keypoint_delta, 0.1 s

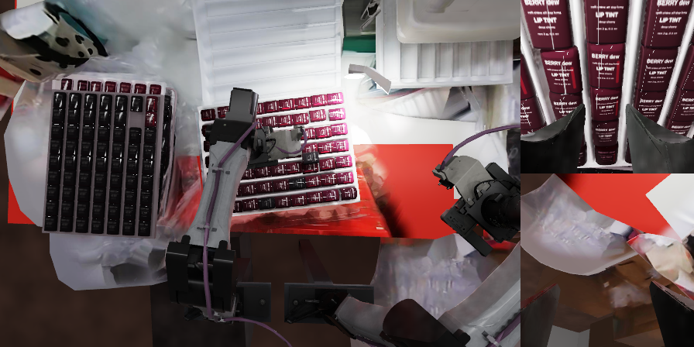R 393 658 -68, -1 100 -2, 69 2 73, 87. L -79 810 77, 23 97 -3, 12 -6 -99, 37. Camera 939, -6 100 4, 100 6 0

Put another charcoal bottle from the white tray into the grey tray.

R500500500497500497503500504 L498478495501501514502496505
